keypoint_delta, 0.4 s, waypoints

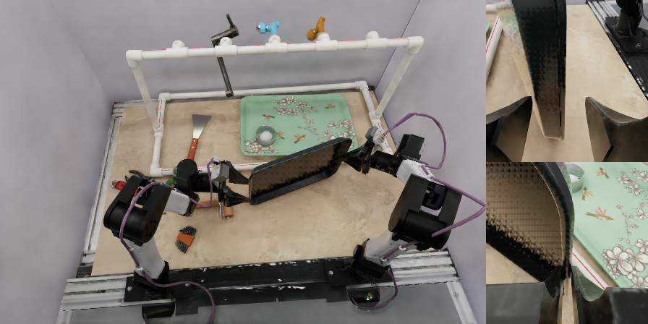R 320 838 519, -82 22 53, 55 1 84, 8. L -1 836 400, 100 0 -5, -5 -2 -100, 55. Camera 971, -2 86 51, 100 2 0

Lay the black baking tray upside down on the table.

R500500500504500506496500494 L504501508503500512498499503
